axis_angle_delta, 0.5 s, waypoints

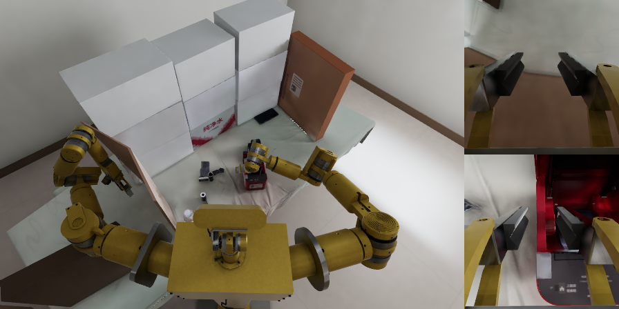R 504 -61 82, 47 4 -88, 8 -100 0, 37. L 285 489 254, -9 -4 -100, 57 82 -8, 45. Camera -193 -15 1255, 56 2 -83, 2 -100 -1

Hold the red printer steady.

right position: -0.1 0.0 0.0; rotation: 0.34 0.55 -0.77 0.2; gripper: 0.0
left gripper: 4.5
